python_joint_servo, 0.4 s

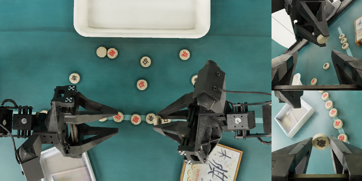R joints 4 -2 51 -2 -18 40, -28 -42 127, -5 86 -51, 81 -27 -52, 21. L joints -9 15 61 -9 -77 47, -33 52 146, 0 -100 2, -70 -1 -71, 45. Camera -10 2 863, 5 1 -100, 2 -100 -1
right.servo_j([0.076, -0.035, 0.886, -0.031, -0.310, 0.699])
right.gripper.move(0.021)
left.servo_j([-0.153, 0.261, 1.064, -0.149, -1.348, 0.828])
left.gripper.move(0.045)

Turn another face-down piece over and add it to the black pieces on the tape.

right.servo_j([0.075, -0.053, 0.728, 0.083, 0.245, 0.495])
right.gripper.move(0.011)
left.servo_j([-0.154, 0.260, 1.079, -0.148, -1.348, 0.828])
